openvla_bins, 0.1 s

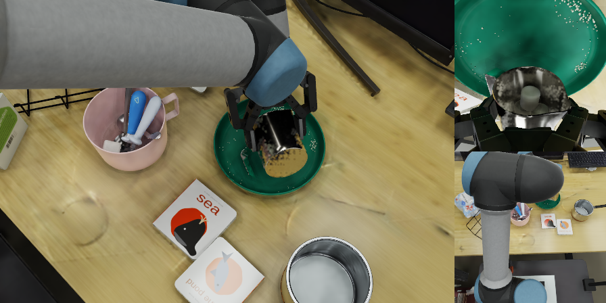R 77 -22 732, 16 89 42, 97 -23 11, 67. Camera 704, 0 -46 -89

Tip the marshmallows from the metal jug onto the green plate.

128 129 127 123 130 127 153
